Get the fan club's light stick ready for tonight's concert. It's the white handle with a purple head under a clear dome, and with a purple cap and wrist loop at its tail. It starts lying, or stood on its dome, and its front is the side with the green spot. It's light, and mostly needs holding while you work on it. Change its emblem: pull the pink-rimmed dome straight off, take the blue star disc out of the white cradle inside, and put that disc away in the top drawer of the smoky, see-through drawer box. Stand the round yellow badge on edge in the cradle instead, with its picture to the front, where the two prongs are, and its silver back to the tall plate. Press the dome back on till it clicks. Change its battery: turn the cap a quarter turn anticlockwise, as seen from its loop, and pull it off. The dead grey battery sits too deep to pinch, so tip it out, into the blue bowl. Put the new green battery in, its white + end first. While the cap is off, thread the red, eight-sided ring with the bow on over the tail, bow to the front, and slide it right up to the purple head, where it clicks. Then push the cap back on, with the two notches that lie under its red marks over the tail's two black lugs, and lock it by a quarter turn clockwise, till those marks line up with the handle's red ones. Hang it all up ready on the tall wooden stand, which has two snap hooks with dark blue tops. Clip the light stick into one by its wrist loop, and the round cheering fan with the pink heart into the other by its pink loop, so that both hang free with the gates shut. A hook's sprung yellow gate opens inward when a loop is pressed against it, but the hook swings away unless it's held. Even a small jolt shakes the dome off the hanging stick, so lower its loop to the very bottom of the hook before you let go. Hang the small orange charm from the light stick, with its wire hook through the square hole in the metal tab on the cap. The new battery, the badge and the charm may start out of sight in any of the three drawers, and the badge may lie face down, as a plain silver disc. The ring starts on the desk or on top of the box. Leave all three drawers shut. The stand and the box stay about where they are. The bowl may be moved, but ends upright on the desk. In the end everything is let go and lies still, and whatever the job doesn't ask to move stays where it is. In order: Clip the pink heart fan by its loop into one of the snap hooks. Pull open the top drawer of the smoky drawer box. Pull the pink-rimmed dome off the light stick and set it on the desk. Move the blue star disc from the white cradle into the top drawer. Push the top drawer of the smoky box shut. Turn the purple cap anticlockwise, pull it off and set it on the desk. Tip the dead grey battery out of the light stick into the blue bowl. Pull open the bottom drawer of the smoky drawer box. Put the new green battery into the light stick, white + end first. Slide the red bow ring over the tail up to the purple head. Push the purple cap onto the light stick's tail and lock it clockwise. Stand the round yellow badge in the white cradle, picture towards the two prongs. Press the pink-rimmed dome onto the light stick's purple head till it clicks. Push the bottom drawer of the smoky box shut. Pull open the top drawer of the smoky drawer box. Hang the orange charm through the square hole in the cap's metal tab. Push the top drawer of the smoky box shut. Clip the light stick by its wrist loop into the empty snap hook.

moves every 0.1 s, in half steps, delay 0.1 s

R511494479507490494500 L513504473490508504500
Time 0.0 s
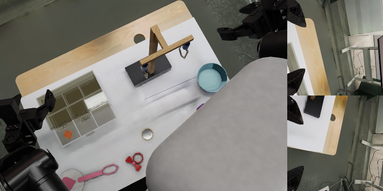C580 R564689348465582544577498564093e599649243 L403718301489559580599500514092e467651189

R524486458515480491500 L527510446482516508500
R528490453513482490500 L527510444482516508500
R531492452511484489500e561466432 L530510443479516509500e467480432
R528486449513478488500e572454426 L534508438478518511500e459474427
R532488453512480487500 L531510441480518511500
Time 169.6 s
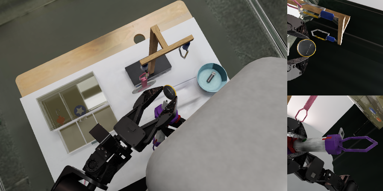C580 R510687265413461530499440420030e604646233 L516661285568505573570465437042e432628166

L503508493
L503508493
L502506494
L502502496
hold
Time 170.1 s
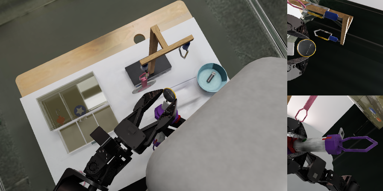C580 R510687265413461530499440420030e604646233 L516663283568505573570465438042e433628165

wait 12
L504502500
L510506498497500501490
L507512494
L501514492
L498516490
L496518488
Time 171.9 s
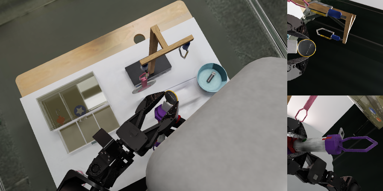C580 R510687265413461530499440420030e604646233 L517665282568506573569464438042e433628165

L496518490
L498516490
L499512493
L499512493
L497514492
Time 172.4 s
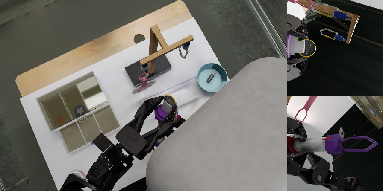C580 R510687265413461530499440420030e604646233 L516668279568506573569464438042e434628164

L497512492
L499508497
L500504500
hold
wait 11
L500500500500500500514
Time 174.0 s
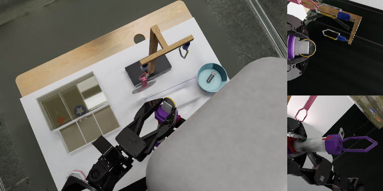C580 R510687265413461530499440420030e604646233 L516669278568506573570464438042e434628163

L500500500500500500513
L500500500500500500510
hold
hold
hold
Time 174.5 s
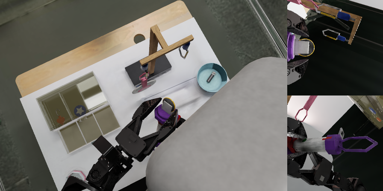C580 R510687265413461530499440420030e604646233 L516669278568506573570464438053e433626163

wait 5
L479498478
L459496457
L448514448498500506525
L448528453494498508525
L455530462493496506519
L456536465493494506508
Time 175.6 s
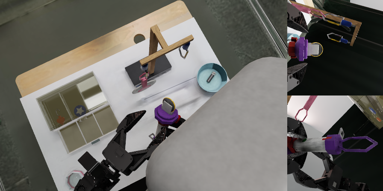C580 R510687265413461530499440420030e604646233 L505672268567509573571465439076e428618159

L452542463494494510500
L449548462491494511500
L463534474495496507500
L465534475495496507500
L457538469494496508500
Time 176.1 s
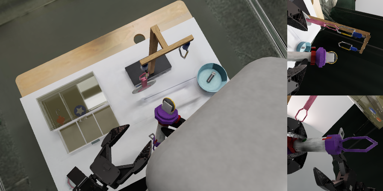C580 R510687265413461530499440420030e604646233 L494682259563518576576468444078e425612157

L451546462491494511500
L463534474492496508500
L466532473495496507500e503490488
L455536468494494508500e503490486
L451546460492494510500
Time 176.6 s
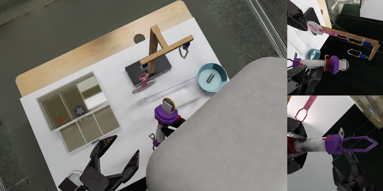C580 R510687265413461530499440420030e604646233 L485691252558526577581470449078e424610156

L464532472495496507500
L464530472494496508500
L457536467494496508500
L449544462492494510500
L464532472495494507500
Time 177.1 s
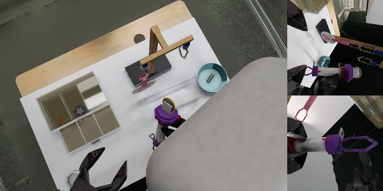C580 R510687265413461530499440420030e604646233 L474701243553535577585474454078e425608154

L464530472494492508500
L455536466494490510500
L450542460491490511500
L464530472494492508500
L464528472494492508500
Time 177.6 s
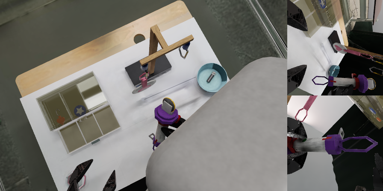C580 R510687265413461530499440420030e604646233 L465709236545543578589478461078e426608153

L455534466494488510500
L450540460493486512500
L467528471494490508500
L465528470494492508500
L455532466494490510500
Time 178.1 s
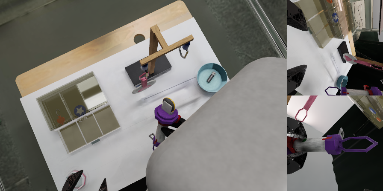C580 R510687265413461530499440420030e604646233 L454718227533551579594484471078e429609150

L448540457491486511500
L465528470494490508500e521506485
L465528470494490508500e523508486
L454532466494488510500
L450538460493488512500
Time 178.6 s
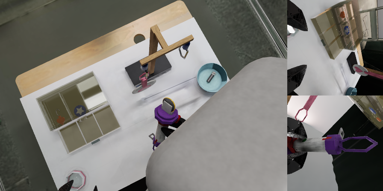C580 R510687265413461530499440420030e604646233 L445725219522557579597490480078e433610148

L462526471496490509500
L467522480497492507500
L466518482497492507500
L470518483497494507500
L475514487498494506500
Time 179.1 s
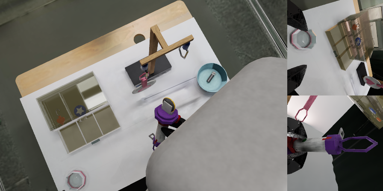C580 R510687265413461530499440420030e604646233 L437732212513562577599496487078e436613147

L480510492498494506500
L481508494498496504500
L485508494498498504500
L485506494
L484506496500496504500
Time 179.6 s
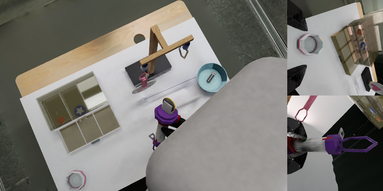C580 R510687265413461530499440420030e604646233 L434734210509564576599498489078e438615147

L484506496
L490502498
L493500501
L494498504
L494498504
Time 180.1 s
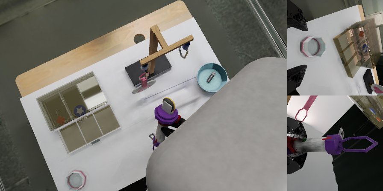C580 R510687265413461530499440420030e604646233 L433735208508564576600500490078e439616147

L494498504
L496498505
L496498505
L496498505
L496498505
L497498503
L497498503
L497498503
L497498503
L497498503
L497498503
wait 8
L502514516500498500500
L502526531
L505530535500498500500
L507526525
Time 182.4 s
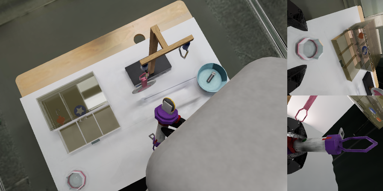C580 R510687265413461530499440420030e604646233 L432739214506564577600501492078e440619149

L508520518
L507514509
L506512507
L508514506
L508514508
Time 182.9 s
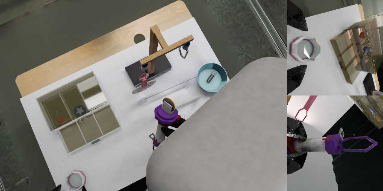C580 R510687265413461530499440420030e604646233 L432742218505564577600501493078e442623151

L508512508498500499500
L506512507
L507512509
L507508505498500499460
L507506499498500499460
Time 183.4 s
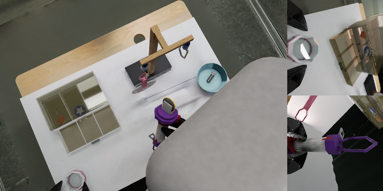C580 R510687265413461530499440420030e604646233 L432744220505564577600501493072e442624152

L506502496501500498460
L505504493498500499460
L504504495498500499460
L504504495498502499460
L505504493
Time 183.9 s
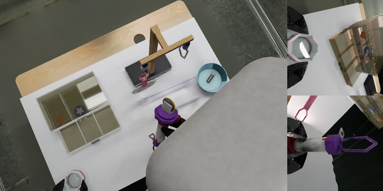C580 R510687265413461530499440420030e605646233 L432744221505564577600500493063e442624152

L505504493
L505504493
L506504496
L506504496
L504504495
L504504495
L506504496
L504504495
L504504495
L506504496
L504504495
L504504495
R500500500504492495490 L505474498
R502502501510482491490 L505444498
R506500502512478492490 L504424500
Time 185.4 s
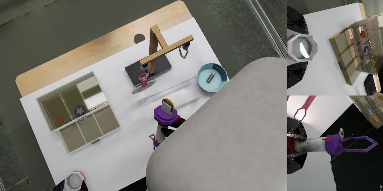C580 R511687265409464521503444418030e608645237 L433737220505564576600501493063e438619151

R500498504508486497490 L504452500
R499498502509486495490 L523460512499508491490
R501498498510478491490 L534454527498514484490
R507500505512478492490 L535446536501518483490
R505496504512478492490 L537448537501516483490
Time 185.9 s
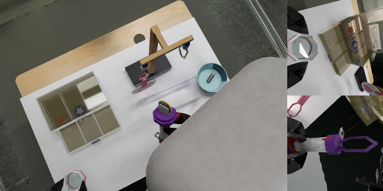C580 R512688266405469505512449415030e614643246 L438726225516564575599492485063e427607151

R502496501512478492490 L544452535499518480490
R503498503512478492490 L543450537499518480490
R501498503512478492490 L538450539499518482490
R503498503512478492490 L542450539499520482490
R505498504512478492490 L540450538499518482490
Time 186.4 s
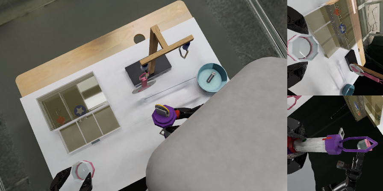C580 R513688265404477483525456414030e620639257 L448715233539561570592475471063e417598158

R503498503514478493490 L540450540499518480490
R503498503514478493490 L541448543499520480490
R502498505512478492490 L538448544501518483490
R500496504506488496490 L538448544501518483490
R498494504 L541448543501518481490
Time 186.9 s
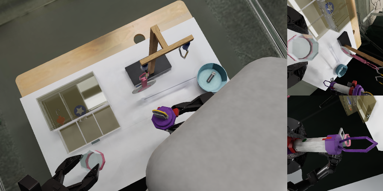C580 R514688266407486465537462415030e623636266 L460702243561552559579457456063e411593165

L538448544501516483490
L538448544501516483490
L541446543502518484490
L538446544504516484490
L540446545506516492490
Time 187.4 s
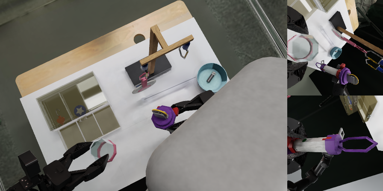C580 R514688266407486465538462415030e623635267 L470690252576543548565447445063e410593168

L542446545508514501490
L545444542510516502490
L531462526506512500490
L529460529506510500490
L539456531507514503490
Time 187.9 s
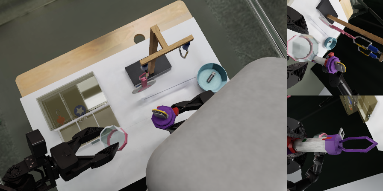C580 R514688266407486465538462415030e623635267 L478681258580542542559450437063e410595169

L546442541510516502490
L532458528506510500490
L532460528508510501490
L540456529507514503490
L549442538510516502490
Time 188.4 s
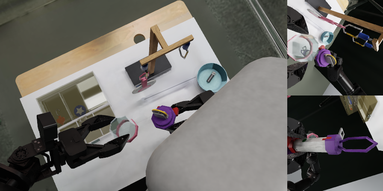C580 R514688266407486465538462415030e623635267 L488670266584543534552455427063e411602172

L532460526508510501490
L533460524507510499490
L541458526506514502490e515552528
L550444536510516502490
L534458527509510499490
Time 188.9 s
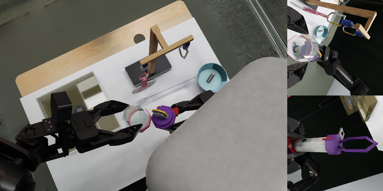C580 R514688266407486465538462415030e623635267 L497660273586543527545460420063e413612178

L536464523508512501490
L545468521506516502490
L542464524507512499490
L527496507504506500490
L519524495
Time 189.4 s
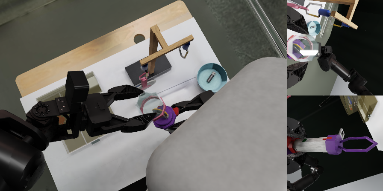C580 R514688266407486465538462415030e623635267 L504656277588543522539464415063e415619186

L518528488
L513524488
L510520491
L509516495
L509512495
